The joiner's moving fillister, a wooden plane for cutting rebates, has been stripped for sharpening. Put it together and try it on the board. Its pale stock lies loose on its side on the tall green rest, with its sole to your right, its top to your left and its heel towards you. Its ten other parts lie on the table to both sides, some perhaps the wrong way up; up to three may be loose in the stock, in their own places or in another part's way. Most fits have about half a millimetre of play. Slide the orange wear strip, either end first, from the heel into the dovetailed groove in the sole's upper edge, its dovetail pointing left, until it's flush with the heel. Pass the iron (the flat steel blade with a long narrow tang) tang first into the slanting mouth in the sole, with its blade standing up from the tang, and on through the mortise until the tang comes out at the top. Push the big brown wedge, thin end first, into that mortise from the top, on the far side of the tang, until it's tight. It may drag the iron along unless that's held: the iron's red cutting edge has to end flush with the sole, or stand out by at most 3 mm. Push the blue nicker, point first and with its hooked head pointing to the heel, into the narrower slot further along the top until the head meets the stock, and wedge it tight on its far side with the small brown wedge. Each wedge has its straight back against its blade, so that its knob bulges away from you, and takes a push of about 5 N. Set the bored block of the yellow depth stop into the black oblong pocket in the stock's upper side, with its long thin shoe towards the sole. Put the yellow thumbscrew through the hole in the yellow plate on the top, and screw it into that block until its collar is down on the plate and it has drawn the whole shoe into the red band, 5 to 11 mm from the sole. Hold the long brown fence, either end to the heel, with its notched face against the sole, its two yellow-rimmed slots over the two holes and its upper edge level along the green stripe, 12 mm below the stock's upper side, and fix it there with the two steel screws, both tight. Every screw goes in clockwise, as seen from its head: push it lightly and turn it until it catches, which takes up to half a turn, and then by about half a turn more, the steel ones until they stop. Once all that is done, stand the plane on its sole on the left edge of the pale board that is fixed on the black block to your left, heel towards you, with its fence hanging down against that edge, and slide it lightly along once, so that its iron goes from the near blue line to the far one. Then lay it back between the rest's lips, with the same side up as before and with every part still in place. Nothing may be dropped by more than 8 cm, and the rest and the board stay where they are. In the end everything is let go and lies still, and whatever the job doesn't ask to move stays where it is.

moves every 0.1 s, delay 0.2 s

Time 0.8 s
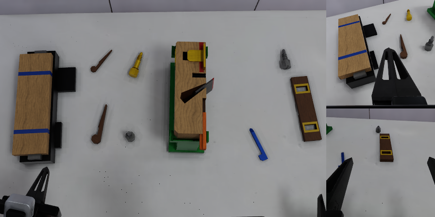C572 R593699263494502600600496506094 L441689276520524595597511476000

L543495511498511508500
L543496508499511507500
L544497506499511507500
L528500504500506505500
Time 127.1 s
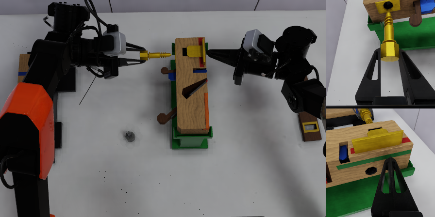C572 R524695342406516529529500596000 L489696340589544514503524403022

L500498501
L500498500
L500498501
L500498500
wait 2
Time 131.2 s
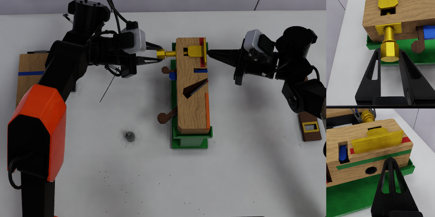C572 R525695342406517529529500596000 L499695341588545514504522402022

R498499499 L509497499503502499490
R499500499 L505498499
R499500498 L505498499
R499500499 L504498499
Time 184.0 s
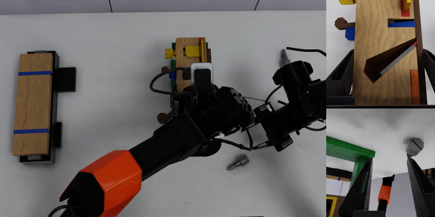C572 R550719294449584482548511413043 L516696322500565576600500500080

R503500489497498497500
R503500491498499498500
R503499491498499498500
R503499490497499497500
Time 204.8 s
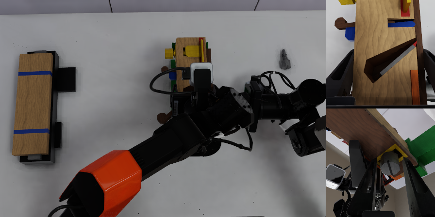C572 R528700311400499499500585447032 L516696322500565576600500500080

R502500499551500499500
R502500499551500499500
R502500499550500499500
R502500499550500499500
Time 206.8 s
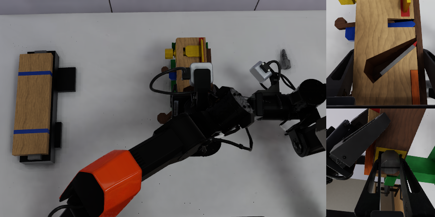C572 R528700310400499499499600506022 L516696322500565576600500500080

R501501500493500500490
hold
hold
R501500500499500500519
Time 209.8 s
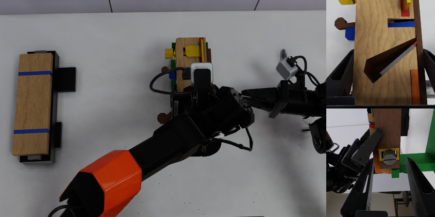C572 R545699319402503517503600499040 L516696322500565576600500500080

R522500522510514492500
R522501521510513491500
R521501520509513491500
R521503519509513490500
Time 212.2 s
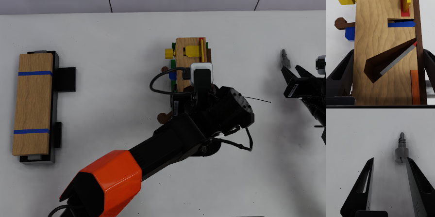C572 R580717343475546585595528513040 L516696322500565576600500500080

R500508496499501490500
R500509495499501489500
R499508496499502490500
R499507496499501491500
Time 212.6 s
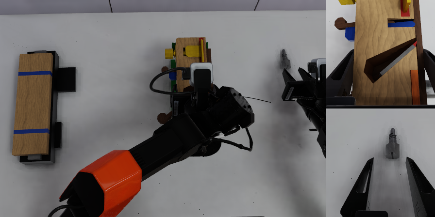C572 R582720342487549586599511509040 L516696322500565576600500500080

R499507496499501491500
R499505497499501494500
R496504499
R498503500
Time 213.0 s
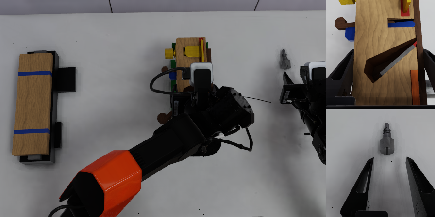C572 R582721341494550586600501506040 L516696322500565576600500500080

R498502500
R498502500
R498502500
R499502500
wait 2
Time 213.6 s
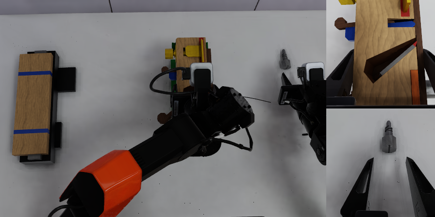C572 R582722340494551586600500506040 L516696322500565576600500500080

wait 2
R500505510501500500500
R500509520
R500511523
R500508521
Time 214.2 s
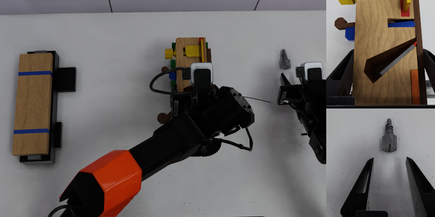C572 R581725343495552585600499507040 L516696322500565576600500500080

R501506517
R502504514
R502501509
R502499505
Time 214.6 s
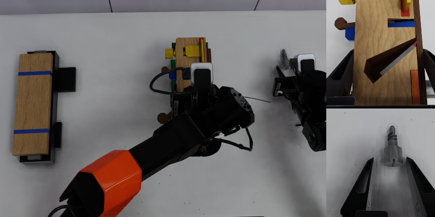C572 R580728349495552585600499507040 L516696322500565576600500500080

R502498503502500501460
R502498502502500501460
R502498501501500501476
R502498501501501501480
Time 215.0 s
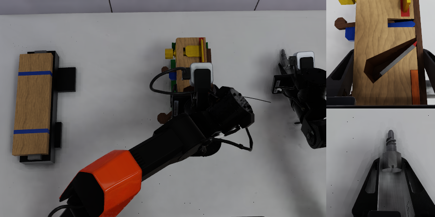C572 R580729350494550586600499507022 L516696322500565576600500500080

R502498501501501500480
R501498501500500500480
R501489501
R500482500
R499473501
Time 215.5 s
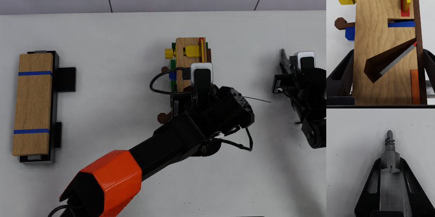C572 R581729350495552586600500507022 L516696322500565576600500500080

R498469503503500501490
R498480502
R499491501
R499498500
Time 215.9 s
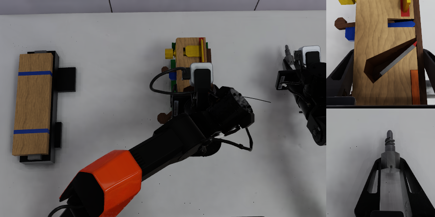C572 R581720350495550586600500506022 L516696322500565576600500500080

R498498500
R498498500
R499498500
R499498501
R499498501
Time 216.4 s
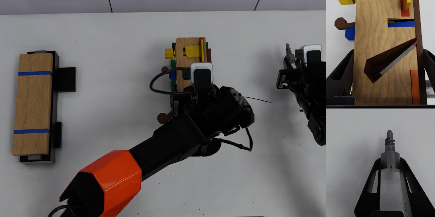C572 R581720350495551586600500506022 L516696322500565576600500500080

R499498501
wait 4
R494497501502495497490
R489494502503491494490
R485490504505487492490
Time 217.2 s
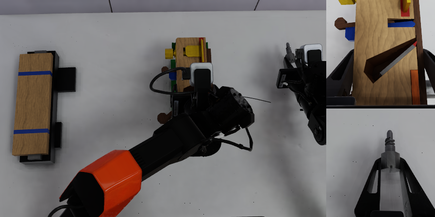C572 R580719350493550586600499509022 L516696322500565576600500500080

R481488504506484492490
R481486504508484492490
R481487503508485491490
R482489502508486491490
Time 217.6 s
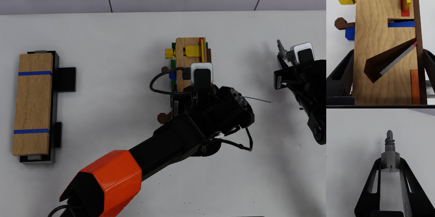C572 R575716351482546587596488526022 L516696322500565576600500500080

R481489502509485491490
R482489502510485491490
R482490501510486491490
R482492499509487490490
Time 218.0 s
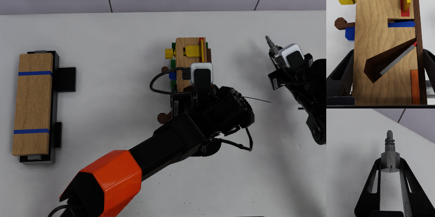C572 R567710352467537587584469545022 L516696322500565576600500500080

R482495497509486490490
R482495497510486491490
R484495497511487491490
R484496496511488491490
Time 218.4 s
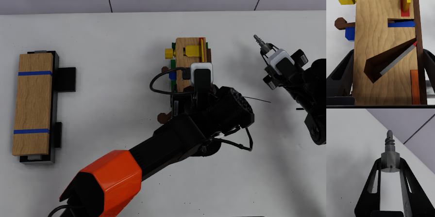C572 R561707351457531585571453553022 L516696322500565576600500500080

R484496496511488491490
R484497495511488491490
R484497494511488491490
R485498493512488491490
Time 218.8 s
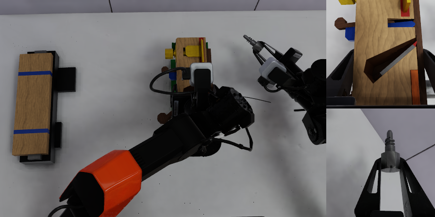C572 R554703350444521580552433554022 L516696322500565576600500500080

R485498493512489491490
R486500492512489492490
R486500491513489492490
R487501491513490492490
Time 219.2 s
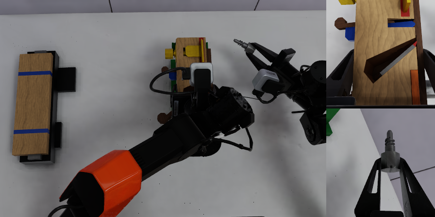C572 R549701348435516575536420548022 L516696322500565576600500500080

R486501490513490492490
R487501490514490492490
R487502489514490492490
R488503489514491493490
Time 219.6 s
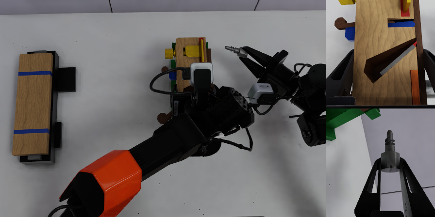C572 R544699344426509567520408534022 L516696322500565576600500500080

R489504489512492494490
R493504492508494496490
R494504493507495496490
R495503494508496496490
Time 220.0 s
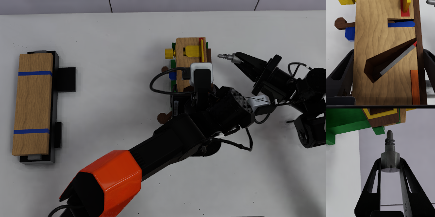C572 R541699340419504559508402517022 L516696322500565576600500500080

R494504493507496496490
R495504494505496497490
R495504494505496498490
R495504494506496497490
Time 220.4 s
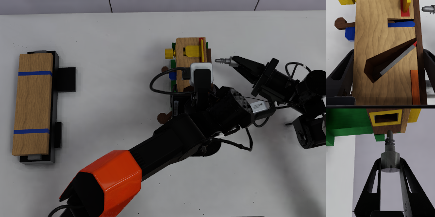C572 R539699338416502555503400507022 L516696322500565576600500500080

R497505495504498498490
R498503497
R499504498
R499504499
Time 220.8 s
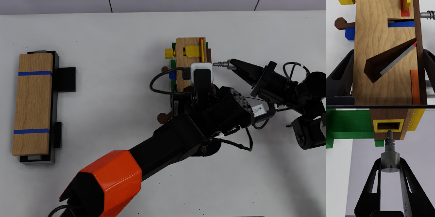C572 R538699337414500552500400500022 L516696322500565576600500500080

R499504499
R499503499
R499502499
hold
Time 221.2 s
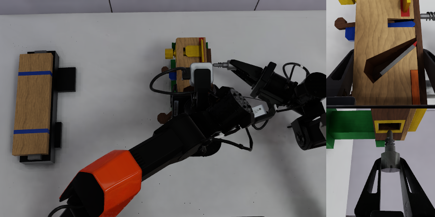C572 R538700336414500552500400500022 L516696322500565576600500500080

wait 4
R496498501
R493497502
R489498502
R489498502
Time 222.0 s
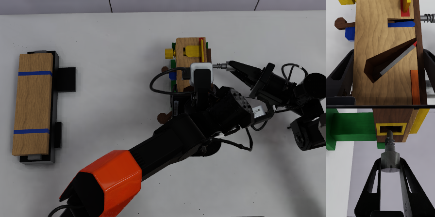C572 R536701336414501551500400501022 L516696322500565576600500500080

R492498501
R494499502
R494499502
R494499501
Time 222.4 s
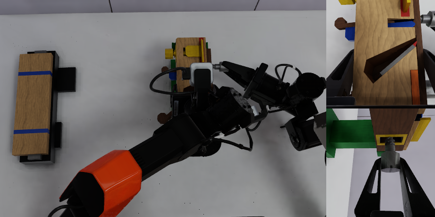C572 R533700336414501551500400501022 L516696322500565576600500500080

R495499501
R494499501
R493499501
R492499501
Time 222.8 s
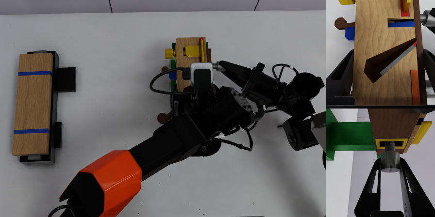C572 R531700336414501551500400501022 L516696322500565576600500500080

R494500500
R497500500
hold
hold
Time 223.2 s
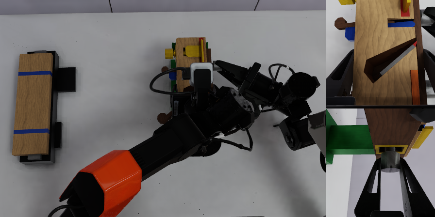C572 R530700336414501552500400501022 L516696322500565576600500500080

R499500501500499500522
R499500501500499500522
R500500501500500500517
hold
hold
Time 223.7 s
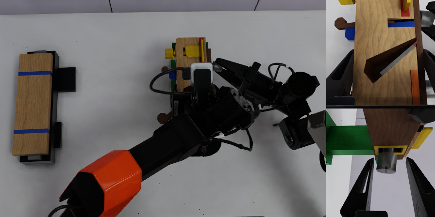C572 R529700336414500551500400500041 L516696322500565576600500500080

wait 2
R500500500500494500500
R501500499500489501500
R504501502500486501500
R505501503500484500500
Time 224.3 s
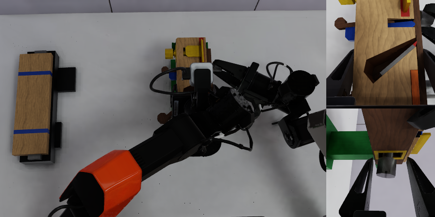C572 R528700335410500543500400500042 L516696322500565576600500500080

R505501504500484500500
R505500504500484500500
R504501504500484500500
R504500504500485500500
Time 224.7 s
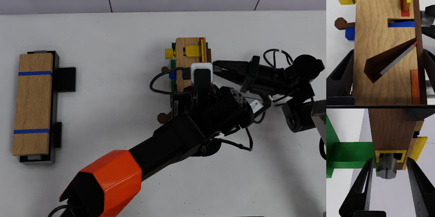C572 R529700334402500519500400500042 L516696322500565576600500500080

R504500504500488500500
R504500503500491500500
R503500503500496500500
R502500503
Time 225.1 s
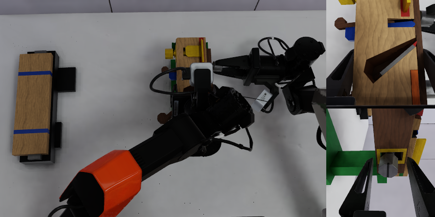C572 R529700334400500501500400501042 L516696322500565576600500500080

R502500502
R502500501
R502500501
R502500501
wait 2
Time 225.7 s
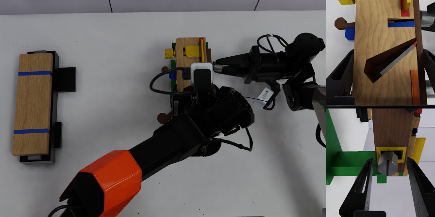C572 R530700335400500499500400501042 L516696322500565576600500500080

hold
hold
R501499500499500500500
R501498500497501500500
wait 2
R500499500500500500460
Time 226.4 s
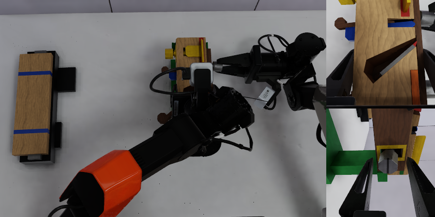C572 R530700335400500500500400503042 L516696322500565576600500500080

R500499500500500500460
R500499500500500500474
R500499500500500500479
R500499500500500500479
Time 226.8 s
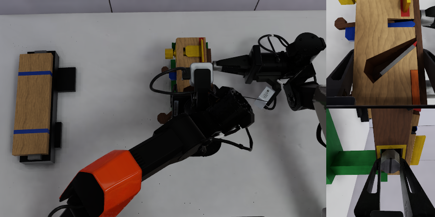C572 R530700335400500500500400503022 L516696322500565576600500500080

R500499499500500500479
R498499500
R497499501
R496500500
R496500500
R496500501
R497500501
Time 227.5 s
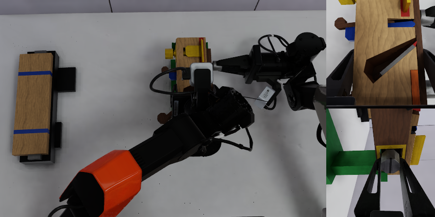C572 R530700335400500500500400504022 L516696322500565576600500500080

R497500500
R497500500
R497500500
R498500500
hold
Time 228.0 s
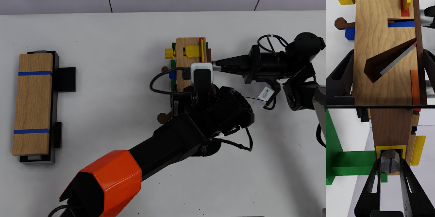C572 R529700335400500500500400504022 L516696322500565576600500500080

R498501501
R496502501
R496501500478500501490
R496501500455500501490
R496502500449500501490
R497501500448500501490
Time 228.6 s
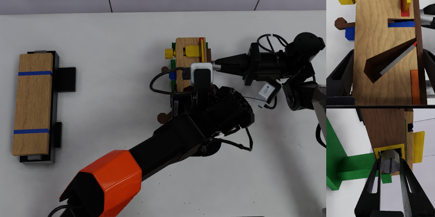C572 R529700335400500499500407536022 L516696322500565576600500500080

R497501500448500500490
R497501500448500500490
R497501500447500501490
R497501500448501501490
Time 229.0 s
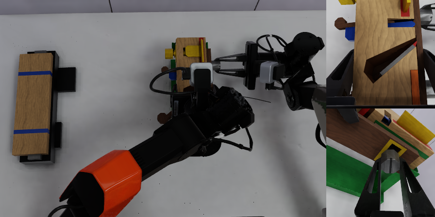C572 R529700335400500499499461592022 L516696322500565576600500500080

R497501500449501501490
R497501501448500500490
R497501501449500500490
R497501501448501501490
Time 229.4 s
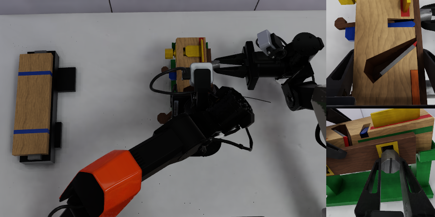C572 R529699336400500499499538592022 L516696322500565576600500500080

R497501501448501501490
R497501501449501501490
R497501501448501501490
R497502501448501501490
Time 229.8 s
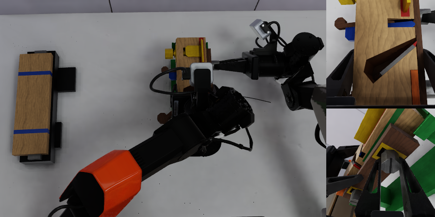C572 R528700336400500498499593537022 L516696322500565576600500500080

R497502501449500501490
R497502501448500501490
R497502501448500500490
R496501501448501500490
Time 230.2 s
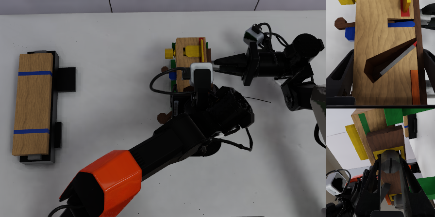C572 R528700336400499498500595468022 L516696322500565576600500500080

R496501501447501500490
R496502501447501501490
R496502501469501501514
R496502501493501500511
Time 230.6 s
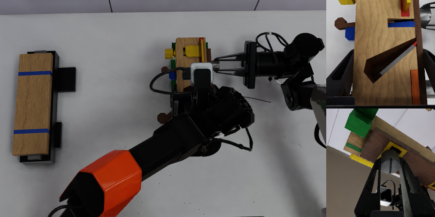C572 R528700336400500499501544410022 L516696322500565576600500500080

R497502500500500500508
R500502499
hold
R501502499
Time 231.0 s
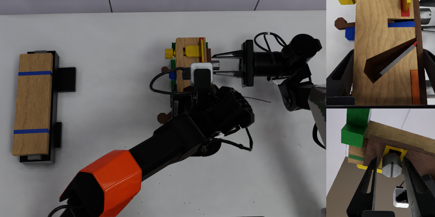C572 R527700337400499500500530404032 L516696322500565576600500500080

R502501499
R504501498499499500500
R503501498521500499500
R502501499544500499500
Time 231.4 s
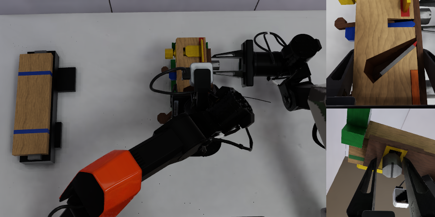C572 R527700336400499499501530405032 L516696322500565576600500500080

R502501500550500499500
R502499500550500500500
R502499500550500500500
R502499500552500499500
